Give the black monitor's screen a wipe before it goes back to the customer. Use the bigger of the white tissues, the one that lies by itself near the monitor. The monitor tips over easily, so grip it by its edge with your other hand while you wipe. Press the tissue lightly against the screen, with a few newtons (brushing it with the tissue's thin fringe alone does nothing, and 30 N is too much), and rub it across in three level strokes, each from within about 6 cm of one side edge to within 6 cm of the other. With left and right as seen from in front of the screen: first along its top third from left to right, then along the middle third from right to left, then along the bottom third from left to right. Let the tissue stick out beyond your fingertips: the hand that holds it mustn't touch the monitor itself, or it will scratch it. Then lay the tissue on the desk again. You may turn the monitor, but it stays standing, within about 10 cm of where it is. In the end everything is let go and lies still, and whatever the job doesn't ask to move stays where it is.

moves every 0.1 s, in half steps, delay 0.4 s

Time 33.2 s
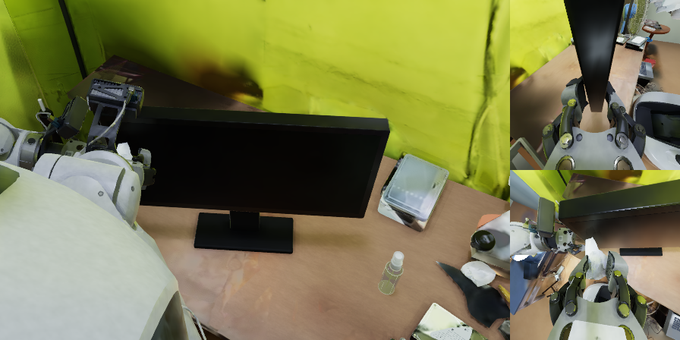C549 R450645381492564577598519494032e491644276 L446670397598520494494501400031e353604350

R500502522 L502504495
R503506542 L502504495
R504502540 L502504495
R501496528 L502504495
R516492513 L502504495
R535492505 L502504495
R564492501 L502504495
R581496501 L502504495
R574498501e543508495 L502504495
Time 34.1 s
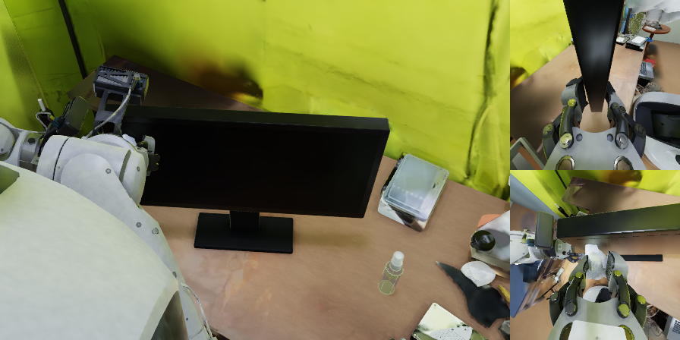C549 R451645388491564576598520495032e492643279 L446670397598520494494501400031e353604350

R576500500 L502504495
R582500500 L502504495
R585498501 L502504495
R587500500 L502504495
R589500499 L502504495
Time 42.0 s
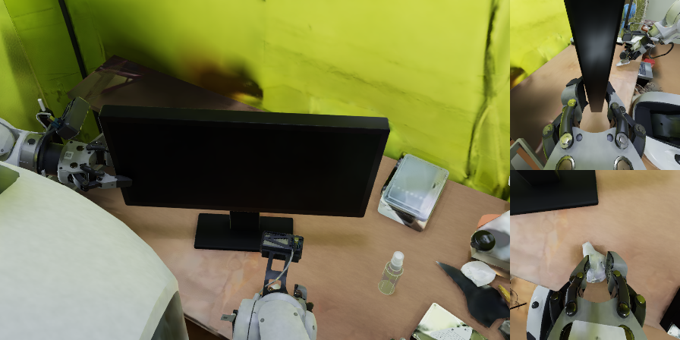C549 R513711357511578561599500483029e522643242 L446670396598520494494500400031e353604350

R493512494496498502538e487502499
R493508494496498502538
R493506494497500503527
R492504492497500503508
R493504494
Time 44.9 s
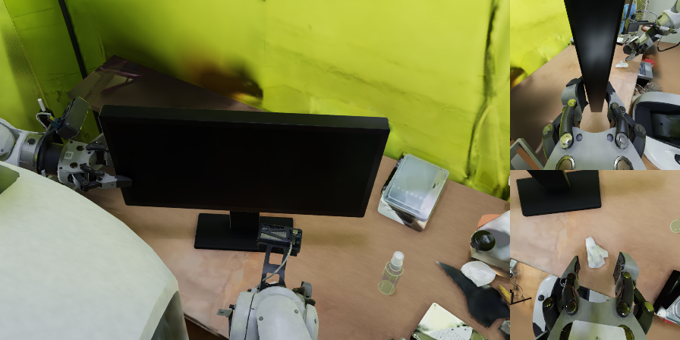C549 R511702354509579561599501484066e522642239 L446670396598520494493500400031e353604350

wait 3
R498518505502492499500
R497534508504486498500
R500538504502488499500
R500530506500490500500
R499522507500490500500
R499516507503492501500
R498514505503494501500
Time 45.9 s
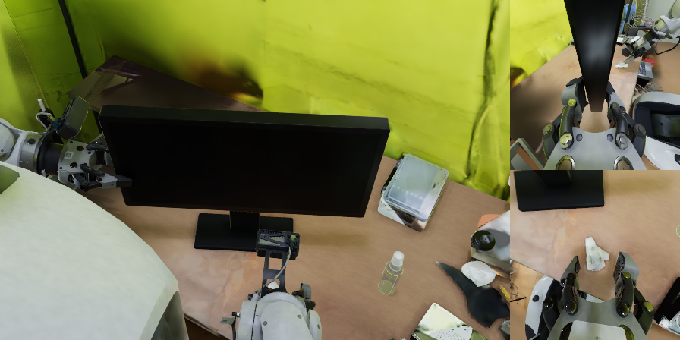C549 R511708355506578562600500491066e523642239 L446670396598520494493500400031e353604350

R500510504
R500510504
R499510503
R496512502
R494506502
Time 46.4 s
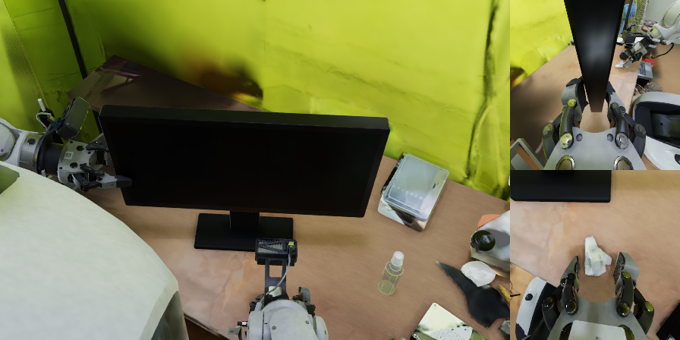C549 R511713356502577563600500497066e524642241 L446670396598520494493500400031e353604350

R495502504500500500494
R494502502500498500494
R494502500499498503487
R495502498499500503487
R497504497498500501487
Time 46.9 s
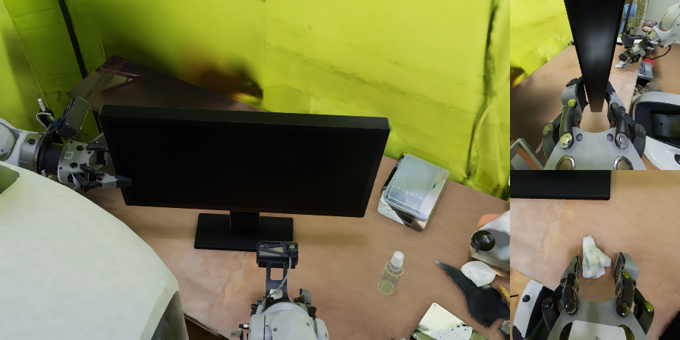C549 R511714357502577564600500497065e524643241 L446670396598520494493500400031e353604350

R497504497498500501487
R497504497498500501487
R497504497498500501487
R495504498498500501487
R494504496499500503487
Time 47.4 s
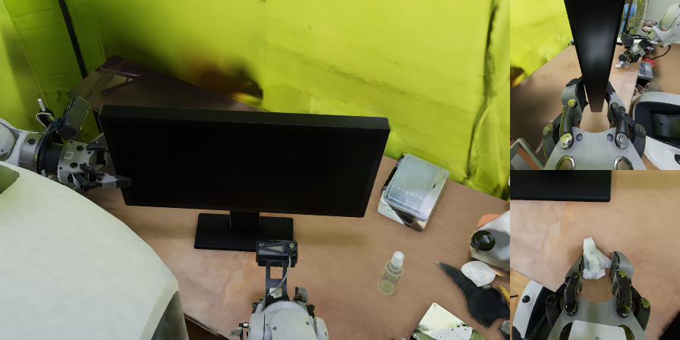C549 R511714357502577564600500497045e524643241 L446670396598520494493500400031e353604350

R494504496499500503487
R496504495498498501494
R497504497498500501494
R497504497498500501494
R498504496498500501504
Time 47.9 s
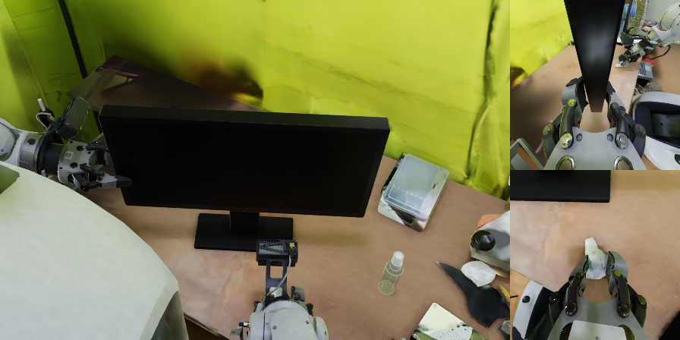C549 R511714357502577564600500497032e524643241 L446670396598520494493500400031e353604350

R497480497501500502500
R497454497
R486420508505500502500
R477402516509502501500
R451406523510502502500
R429418528509500505500
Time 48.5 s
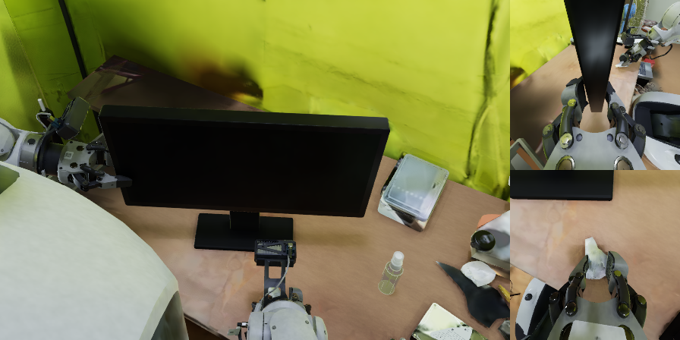C549 R509709356501578563600502497032e524643241 L446670396598520494493500400031e353604350

R413424535509500505500
R412426539510500504500
R408428539510500504500
R412430537510502504500e442514542
R408428539509500505500
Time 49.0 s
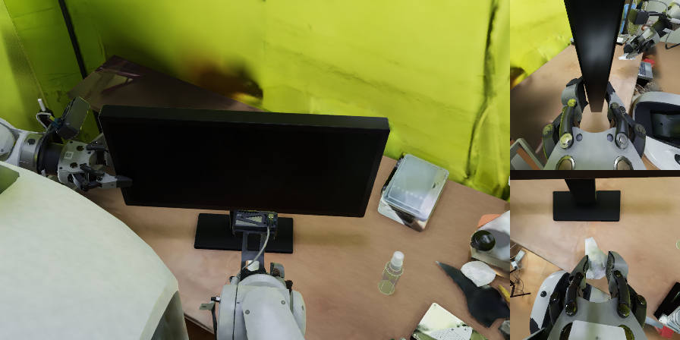C549 R498691360501575566600503495032e520644243 L446670396598520494493500400031e353604350

R410428538509500505500
R415424540510500504500
R418424537509500505500
R425416538509502505500
R429410539509502505500
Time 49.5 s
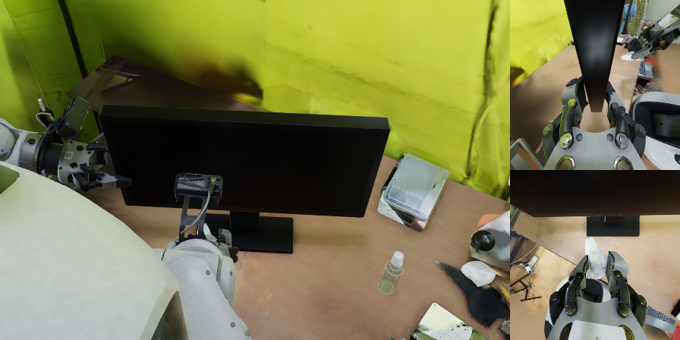C549 R476676368499571570600506495032e508646253 L446670396598520494493500400031e353604350

R457440527506500504500e469494539 Le503502501
R463438526508500503500e469492539
R481458517e492496532 Le503502501
R466436523506500504500
R481458517e497492538 Le503502501
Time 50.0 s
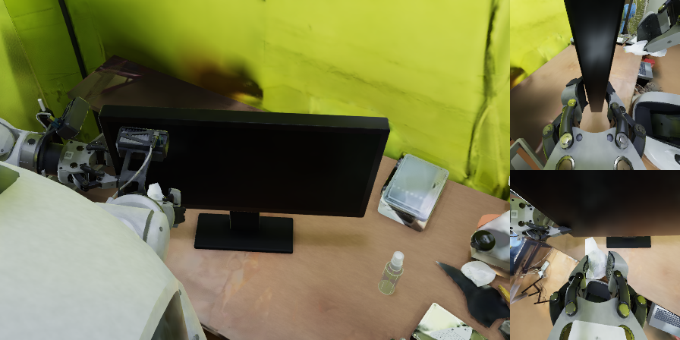C549 R458659376498568574599509495032e496646266 L446670396598520494493500400031e353604350

R478450520507502501500
R489472511e500494526 Le503502501
R482460514
R489472511
R495478509
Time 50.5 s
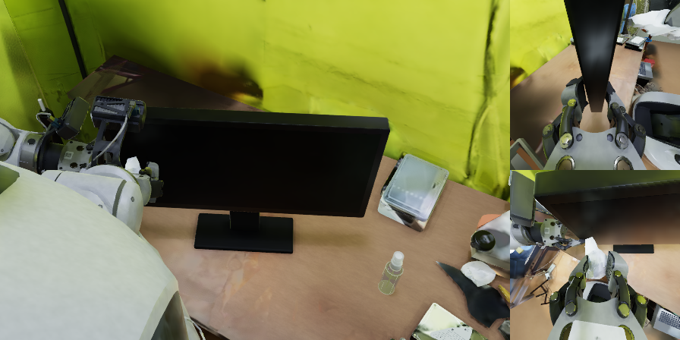C549 R453650379498566575599510494032e493645273 L446670396598520494493500400031e353604350

R502494504
R502494504
R502494504
R502492504
R502494504
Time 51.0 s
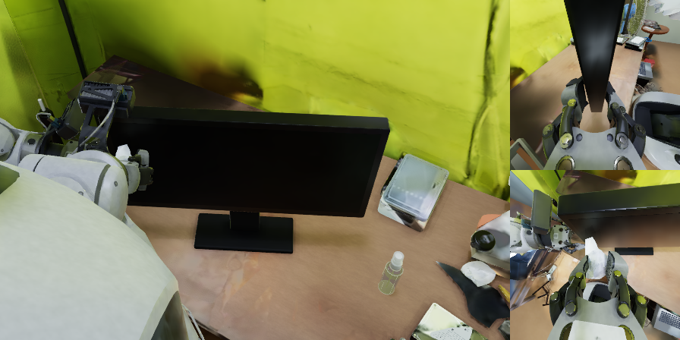C549 R450645380498565576599510494032e492643277 L446670396598520494493500400031e353604350

R501496502
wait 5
R500500511
R502502521
R502504521
R501504517e488496503
R500504515e487498501
R500506511
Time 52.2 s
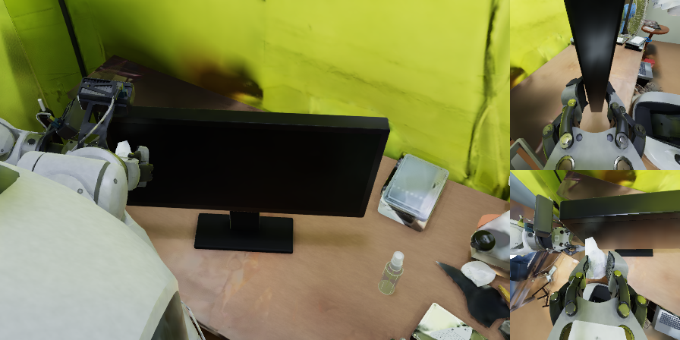C549 R450645382498565576599511494032e491643278 L446670396598520494493500400031e353604350

R499504509
R500500511
R502498510
R502500506
hold
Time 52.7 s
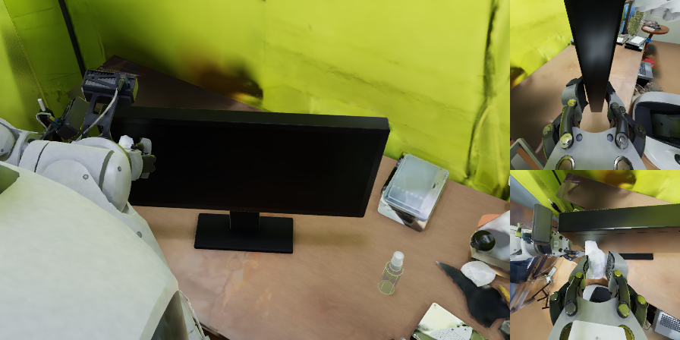C549 R451645386498565576599510494032e490642280 L446670396598520494493500400031e353604350

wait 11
R501500502
R500498504
R500498504
R502498504
R502498504
R502498504
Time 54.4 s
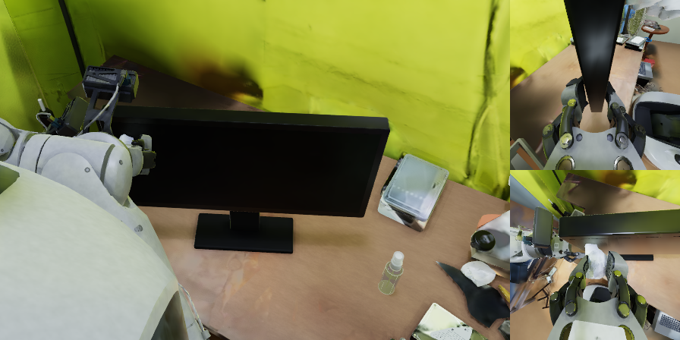C549 R451645387498565576599511494032e489642281 L446670396598520494494501400031e353604350

R502498504
R502498504
R502498504
R502498504
R502498504
R502498504
R502498504
R502498504
R502498504
R520496502
R538494501
R565494499
R580498499
R574502499
R576502500
R582502498
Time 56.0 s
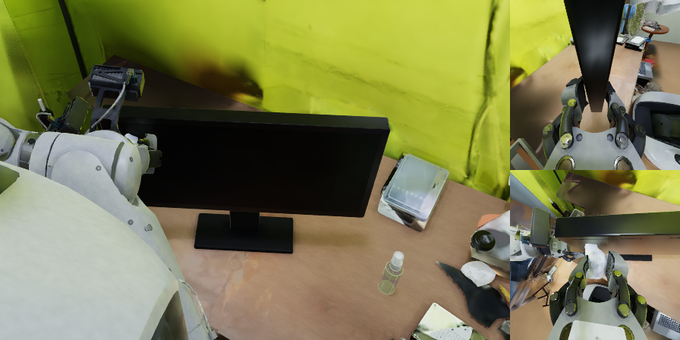C549 R455644387496565576599511496032e492642280 L446670396598520494493501400031e353604350

R586502498
R586502498e522508475
R588502498e520508474
R584500497
R584500497
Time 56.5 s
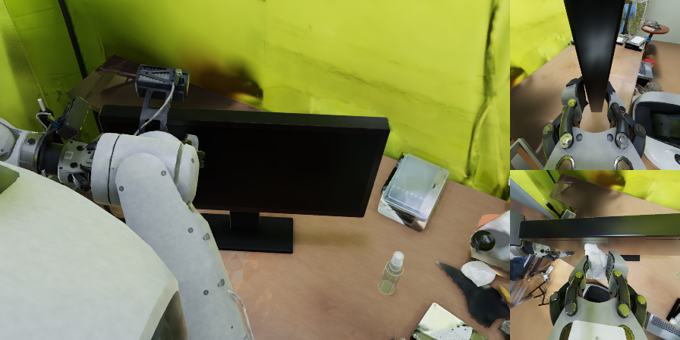C549 R471644386496565576599511496032e500645277 L446670396598520494493501400031e353604350

R586500498
R586500498
R586500498
R588500498
R584500497
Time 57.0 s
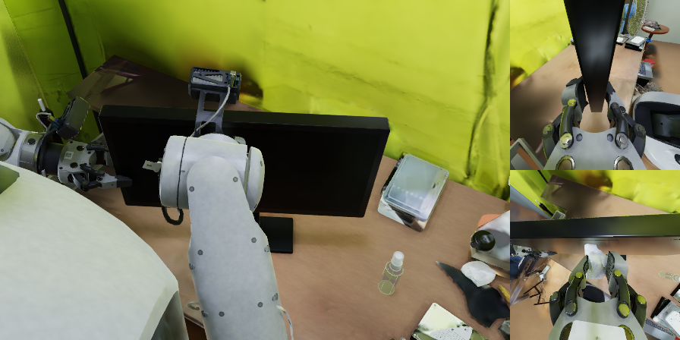C549 R489644385495565575599511496032e507646273 L446670396598520494493501400031e353604350

R585498496
R585498496
R584498497
R584498497
R586500498e551490487
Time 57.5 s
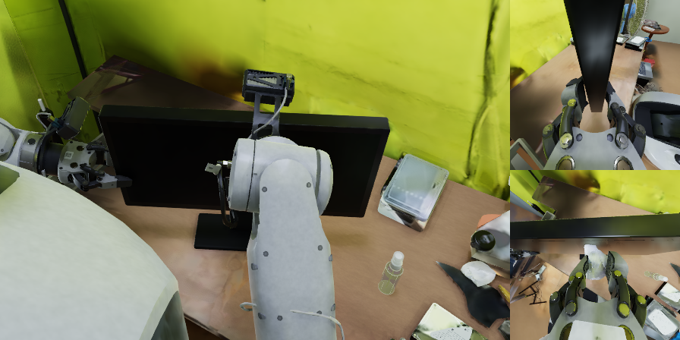C549 R508644383495565575599511496032e516646270 L446670396598520494493501400031e353604350

R584498497e555488487
R579498497
R568498497
R556498498
R548498499e539488490
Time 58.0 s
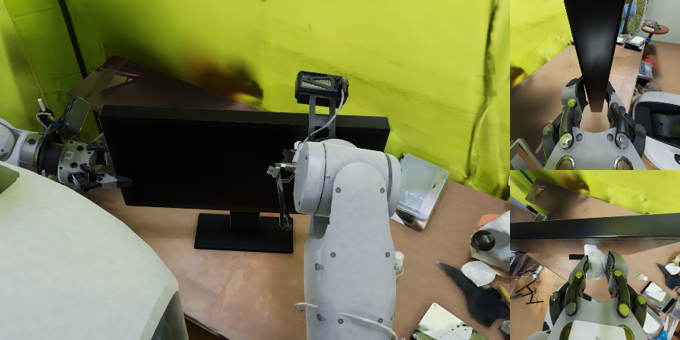C549 R524644383496565576599512495032e523644268 L446670396598520494493500400031e353604350

R535498500e540486487
R534500499
R526500500
R523500499
R522498500e528488490
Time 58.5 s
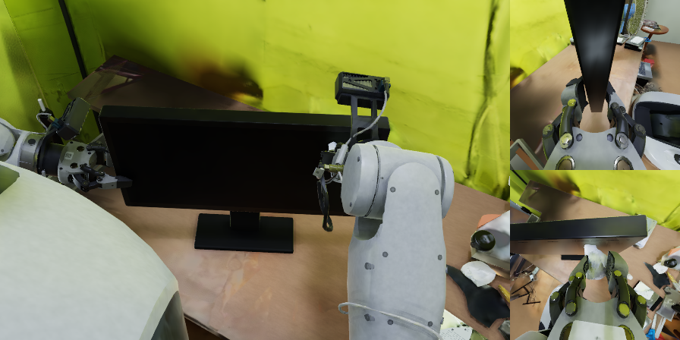C549 R536644382497565576599511495032e531642266 L446670396598520493493500400031e353604350

R522498500e534486488
R523498499
R520500500
R513500501
R509500501e513494495
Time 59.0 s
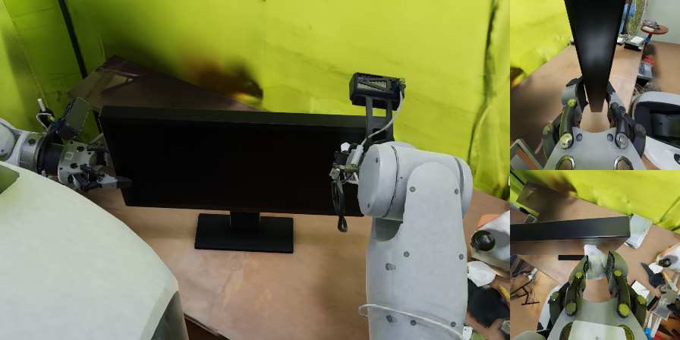C549 R540644382497565576599511495032e536640265 L446670396598520493493500400031e353604350

R507498501e511494495
R506498500
R504498500
R504500500
hold
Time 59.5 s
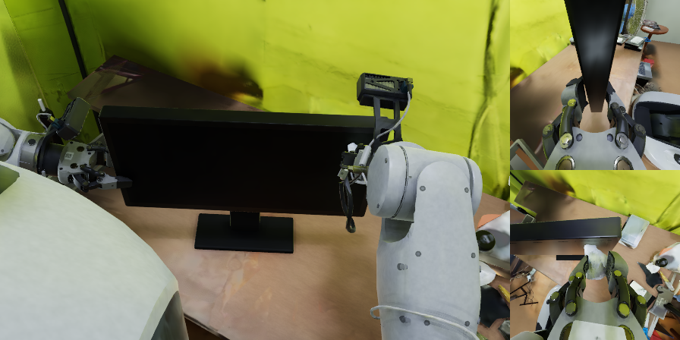C549 R542644382497565576599511495032e539639264 L446670396598520493493500400031e353604350

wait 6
R502500504
R500500506
R500500504
Re507496497
Re507496497
L499502503
L499502503
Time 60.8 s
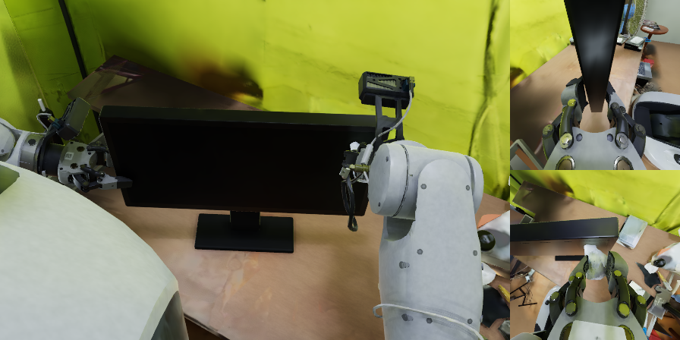C549 R542644382498565576599510494032e540639264 L446670395598520493493500400031e353604350

L499502503
L499502503
L499502503
L499502503
L499502503
L499502503
L499502503
L499502503
R480500484 L499502503
R463500468 L499502503
R440504465 L500502504
R428510469 L498502505
R430508478e499500481 L500502504
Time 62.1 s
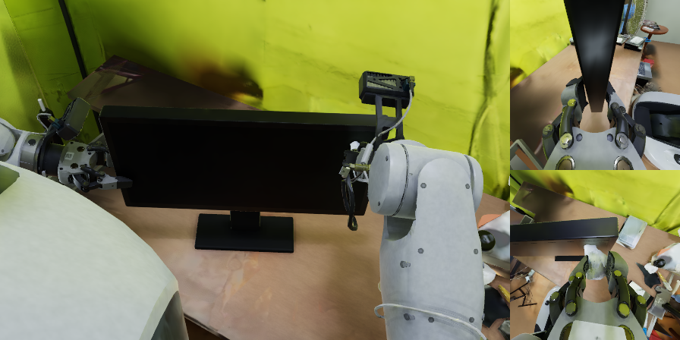C549 R542643382498564576599510493032e540639263 L446670395598520493493500400031e353604350

R430508488e502498495 L500502504
R429508497 L500502504
R426504501 L500502504
R423502502 L500502504
R421502503 L500502504
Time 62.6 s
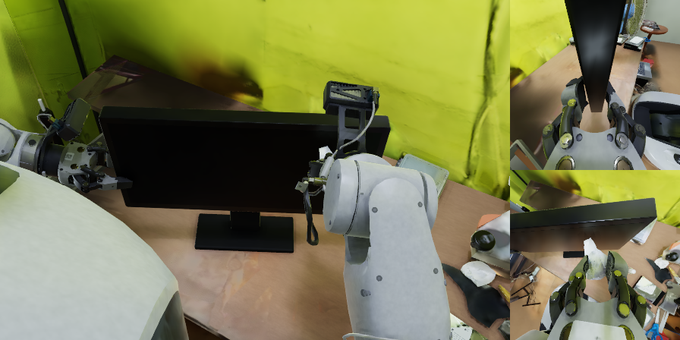C549 R527644376499564576599510493032e537640260 L446670395598520493493500400031e353604350

R423502502e490502524 L500502504
R421502503e491502525 L500502504
R424502504 L500502504
R425502503 L500502504
R425502501 L500502504
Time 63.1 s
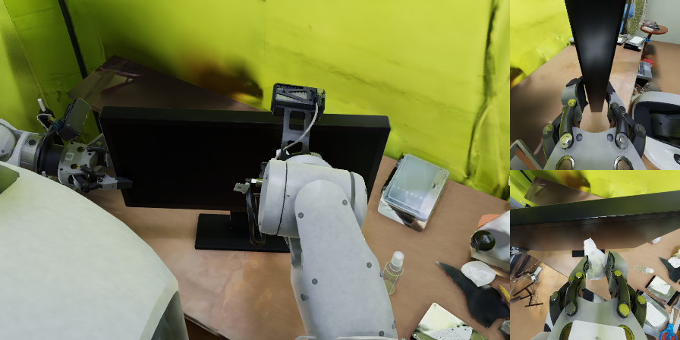C549 R509644377498565576599511493032e533642264 L446670395598520493493500400031e353604350

R421504503 L500502504
R423504502 L500502504
R425504501 L500502504
R423504502 L500502504
R423504502 L500502504
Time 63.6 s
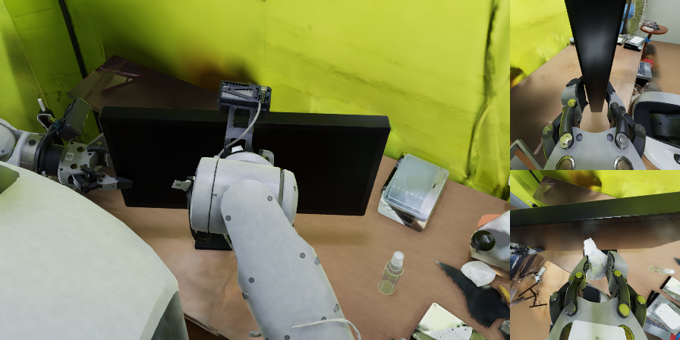C549 R492644379499564577599510493032e527643271 L446670395598520493493500400031e353604350

R423502502 L500502504
R421502503e422508507 L500502504
R425502501e413508495 L500502504
R419508498496498506500 L500502504
R424508500 L500502504
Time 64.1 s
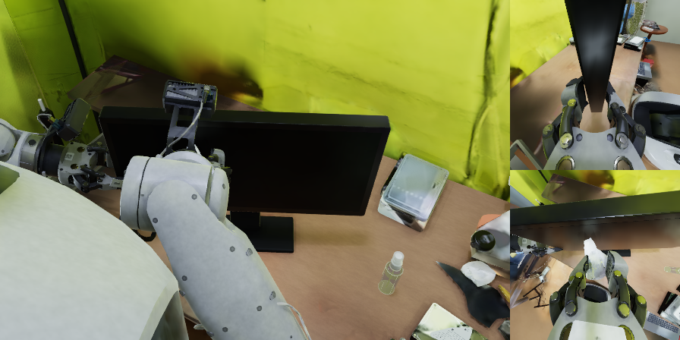C549 R475645380499564577599510493032e516644277 L446670395598520493493500400031e353604350

R435506501e431498490 L500502504
R454502500e436498482 L500502504
R465506504 L500502504
R475504513 L500502504
R480502515 L500502504
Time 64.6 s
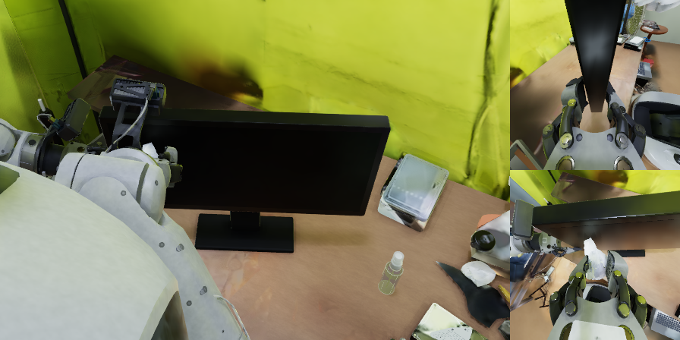C549 R458645382498564577599509494032e501644279 L446670395598520493493500400031e353604350

R484500513e475494502 L500502504
R487500510e476496499 L500502504
R491504504 L500502504
R496502506 L500502504
R499500509 L500502504
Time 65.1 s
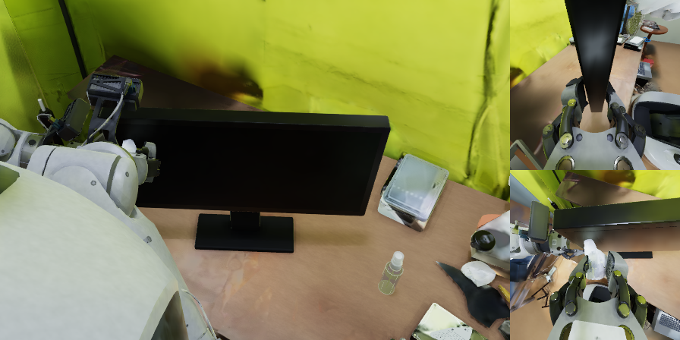C549 R452645385497564577599510495032e493643280 L446670395598520493493500400031e353604350

R501496513 L500502504
R500496511 L500502504
R500496506 L499502503
hold
hold
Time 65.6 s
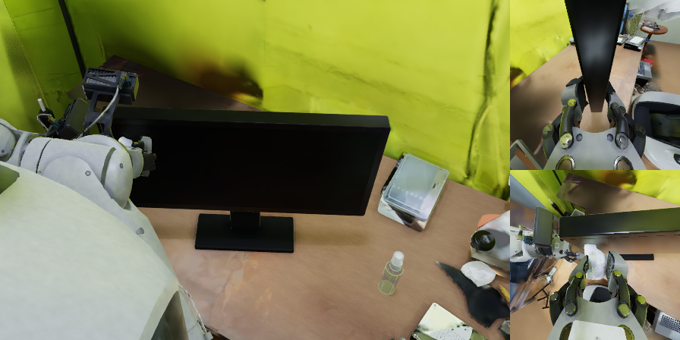C549 R451645387497565576599511494032e490642281 L446670395598520493493500400031e353604350

hold
R519496499
R536494498
R562496498
R580500499
R575502499
R575502499
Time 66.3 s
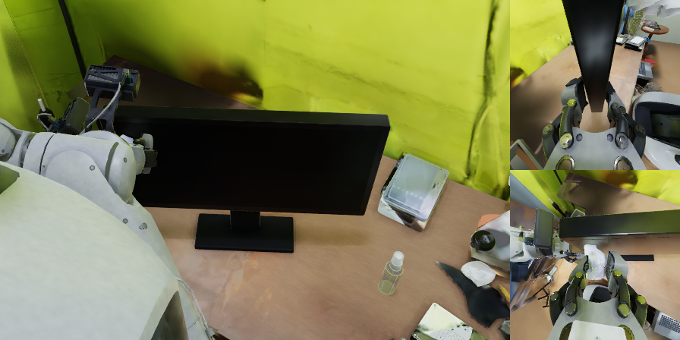C549 R453644387496565576599511496032e492642281 L446670396598521494493501400031e353604350

R582502498
R586502498
R586500498e518508475
R588500498e515506474
R584500497
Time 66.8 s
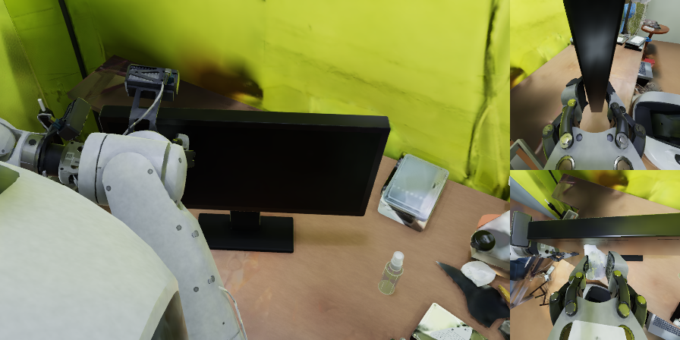C549 R468644386495565576599512497032e499644278 L446670396598521494493501400031e353604350

R584500499
R588500498
R586500498503506497500
R586500498503506497500
R589500499
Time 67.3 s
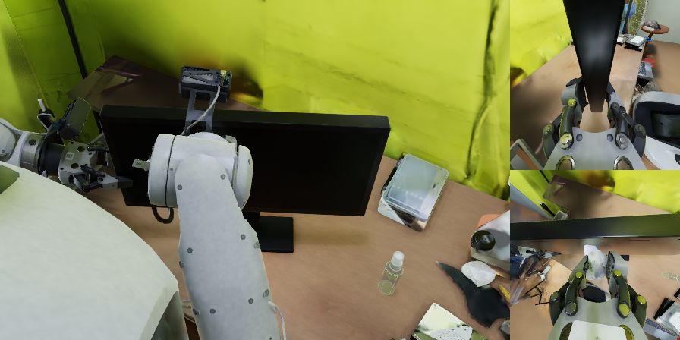C549 R485644385495565575599512497032e506645274 L446670396598521494493501400031e353604350

R589498499
R589496499
R589496499
R587494500
R587494500
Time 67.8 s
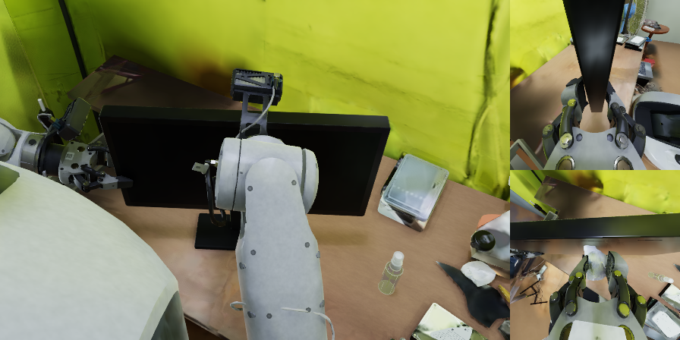C549 R503644384495565576599512496032e514646271 L446670396598520494493501400031e353604350

R589496499e551490492
R586496498e554488490
R582496498
R569496499
R556500498500502500504
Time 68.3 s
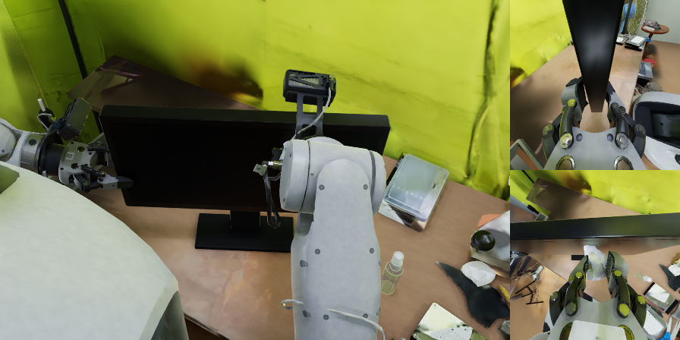C549 R520644384495565576599512496032e521645269 L446670396598520494493501400031e353604350

R544500497e537488491
R536500498e539486490
R533500497
R525502498
R523500499
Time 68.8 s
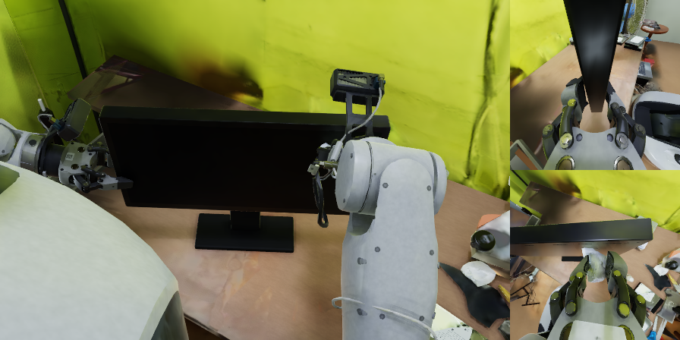C549 R534644384496564576599512495030e529643268 L446671395598521493493501400031e353604350

R521500498e527488493
R521500498e531486491
R523500497
R517500499
R511500500
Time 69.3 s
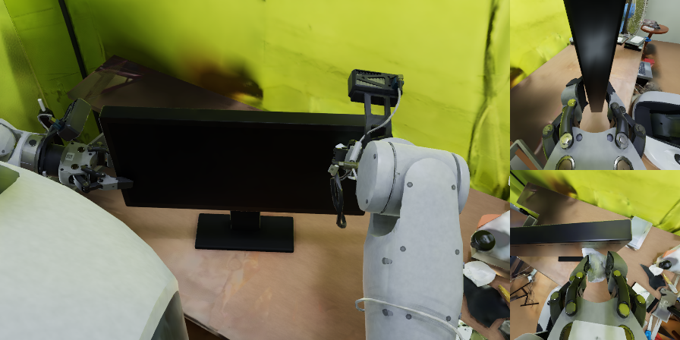C549 R539644384496564576599512495030e535641266 L446671395598521493493501400031e353604350

R506500500e512494497
R506500498e511494495
R506500498
hold
hold
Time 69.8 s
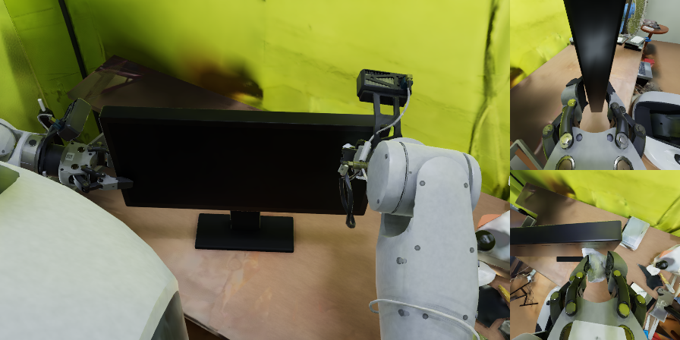C549 R542644383496564576599512495030e538639265 L446671395598521493493500400031e353604350

hold
R498502475
R495504452
R482522438496500500500
R474538437493502499500e501496430
R473540446493500499500e503494436
R468550459492500497500
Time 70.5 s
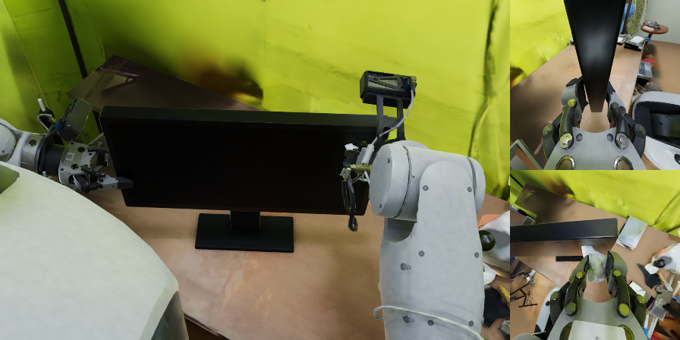C549 R542643379498564577599511494030e539639261 L446671395598521493493500400031e353604350

R460560471490502498500
R452564475489500500500
R451562477491500499500
R451564477491502499500
R449564478491502499500
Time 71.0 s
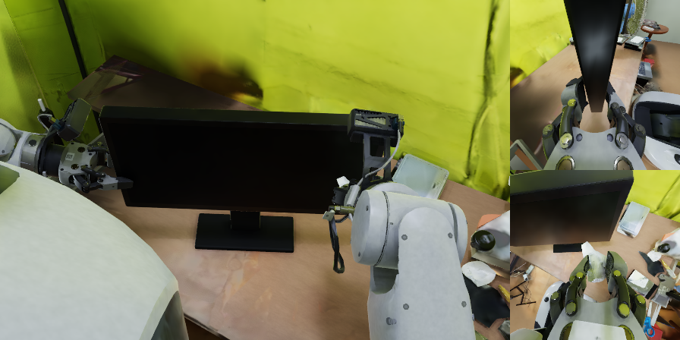C549 R536654368502568573599508491030e537639248 L446671395598521493493500400031e353604350

R451564477489502500500
R451566477489502500500
R452562479491502499500
R451564477489502500500
R451566477489502500500
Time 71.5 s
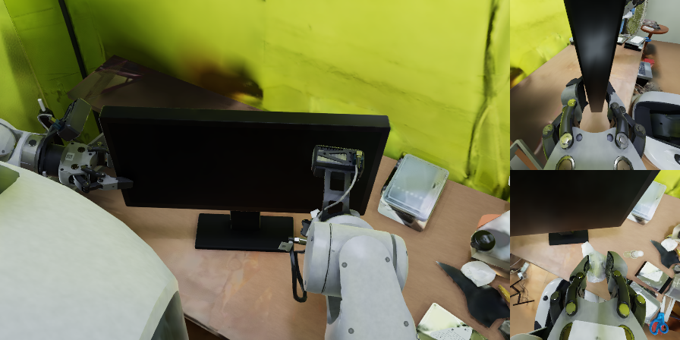C549 R527667364505572569599504488030e532641244 L446671395598521493493500400031e353604350

R454564478491502499500
R459568480492500501500
R464574482492500501500
R471574484491502499504
R477574488
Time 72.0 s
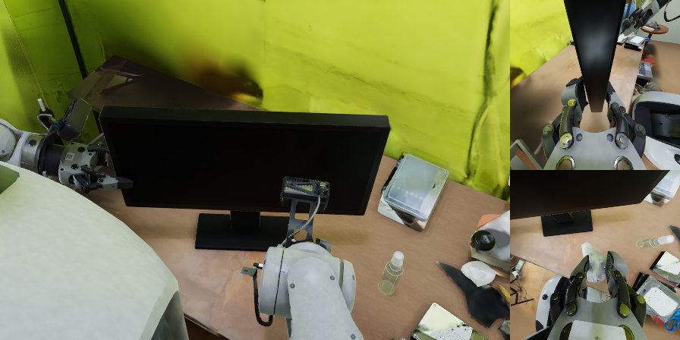C549 R518681359510576564599501484030e526642242 L446671395598521493493500400031e353604350

R483576492
R487574490
R489572489
R491570493
R492558492
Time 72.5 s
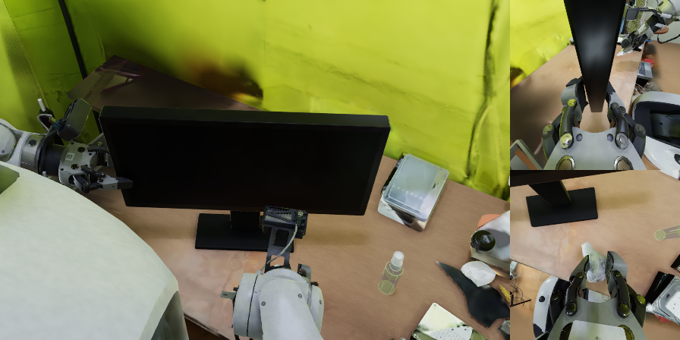C549 R513698358511578561599500483029e522643241 L446671395598521493493500400031e353604350

R491544495
R493522499501500502538
R492512497499500503538
R492506497499498503527
R494504496498498501508
